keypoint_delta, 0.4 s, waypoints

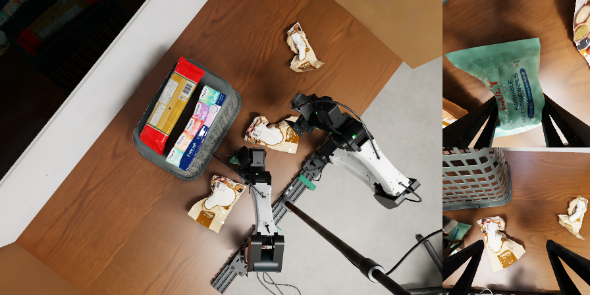R 262 1066 166, -50 78 37, 59 -1 81, 90. L 114 1246 -34, -7 99 14, 87 -1 50, 53. Camera 1275, 0 100 4, 100 0 0

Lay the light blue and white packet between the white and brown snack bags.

R500497500493496500500497506 L502502500469500482527499516
